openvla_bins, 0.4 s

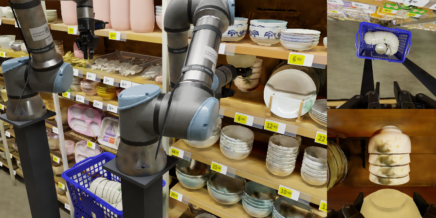R 353 -192 1361, 60 -31 73, -80 -23 56, 88. L -350 -244 1382, 4 99 14, 87 4 -50, 29. Camera 485, 0 -93 -38

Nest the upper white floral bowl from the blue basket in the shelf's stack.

123 104 157 121 129 123 255 128 128 128 128 128 128 83
